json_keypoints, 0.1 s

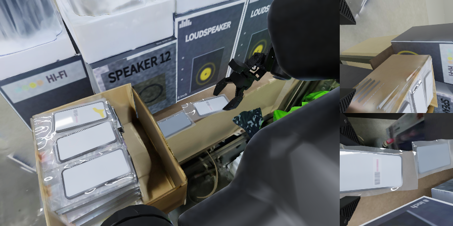R 484 -296 22, 11 58 -81, 98 -20 -1, 91. L 265 548 254, 71 -42 -57, -49 -87 4, 108. Camera 15 210 778, 55 -29 -78, -50 -87 -2
{"right": {"points": [470.7, -364.9, 119.1, 429.6, -284.8, 22.3, 538.3, -306.7, 21.5]}, "left": {"points": [179.9, 599.0, 321.9, 233.5, 492.7, 256.1, 296.1, 604.0, 251.4]}}

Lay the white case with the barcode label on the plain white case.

{"right": {"points": [470.9, -365.0, 119.0, 431.6, -285.2, 22.2, 536.8, -306.5, 21.4]}}
